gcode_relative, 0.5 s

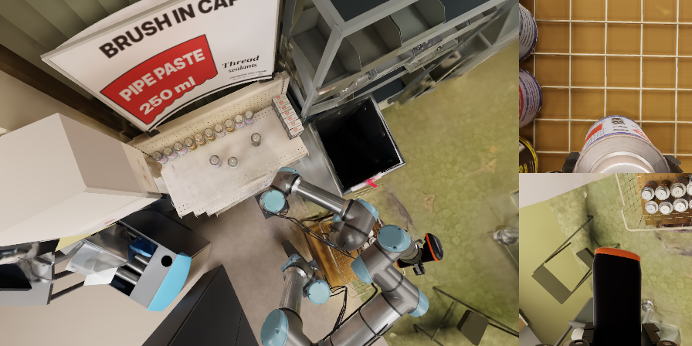R 363 -174 519, 45 -59 -67, 35 81 -48, 40. L 400 -156 -325, -8 -7 -99, -99 12 7, 65. Camera -73 251 1365, 6 14 -99, 90 -44 -1

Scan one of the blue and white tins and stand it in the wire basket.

T1 G91 G1 X0.0 Y0.0 Z0.0 A0.0 B0.0 C0.0 S0.4
T2 G91 G1 X3.1 Y3.5 Z49.0 A0.0 B0.0 C0.0 S87.6
